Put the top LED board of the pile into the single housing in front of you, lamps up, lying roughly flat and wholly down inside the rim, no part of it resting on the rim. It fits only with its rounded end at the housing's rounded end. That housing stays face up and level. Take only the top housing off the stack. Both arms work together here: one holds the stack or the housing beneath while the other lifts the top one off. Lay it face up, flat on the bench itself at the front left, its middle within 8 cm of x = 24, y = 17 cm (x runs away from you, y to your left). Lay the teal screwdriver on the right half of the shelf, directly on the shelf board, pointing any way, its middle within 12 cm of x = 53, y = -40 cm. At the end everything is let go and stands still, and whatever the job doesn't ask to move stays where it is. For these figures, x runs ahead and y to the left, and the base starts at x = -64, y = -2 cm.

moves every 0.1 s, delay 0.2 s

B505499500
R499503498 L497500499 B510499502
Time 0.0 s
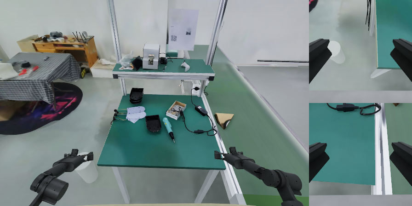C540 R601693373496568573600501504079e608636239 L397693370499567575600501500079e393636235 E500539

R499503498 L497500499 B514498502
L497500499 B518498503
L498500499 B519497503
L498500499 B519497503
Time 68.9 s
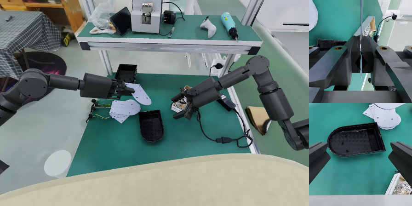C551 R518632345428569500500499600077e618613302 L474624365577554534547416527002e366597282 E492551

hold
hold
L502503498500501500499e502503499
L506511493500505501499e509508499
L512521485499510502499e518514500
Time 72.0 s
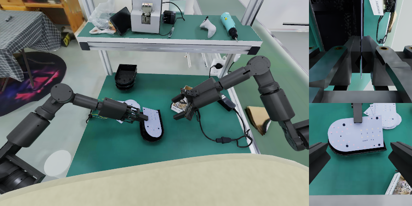C551 R518632345427569500499499600077e618613302 L489648344585552504552415507002e387613277 E492551

L501502500
L500502500
L500503500
L500504500
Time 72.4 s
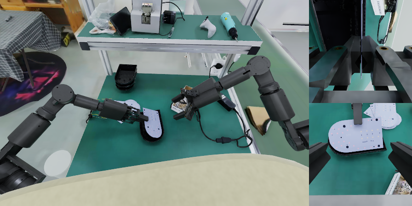C551 R518632345427569500499499600077e618613302 L490649344585552504552415507002e387613277 E492551

L500503500
L501503501
L501503501
L500503500
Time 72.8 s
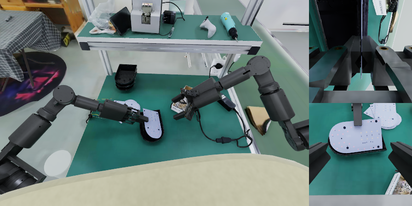C551 R518632345427569500499499600077e618613302 L490651344585553504552415507002e387613277 E492551

hold
hold
hold
hold
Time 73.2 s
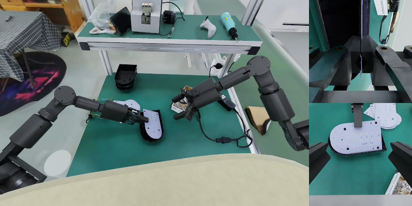C551 R518632345427569500499499600077e618613302 L490652344585553504552415507002e388613277 E492551

L500500500500499500514
L500501500500499500512
L500502500500500500511
hold
L498502500
L496502499
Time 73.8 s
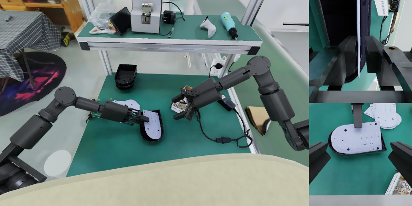C551 R518632345427569500499499600077e618613302 L490653344585553504552415508012e387614276 E492551

L495502499
L494502499
L493502499
L493501499
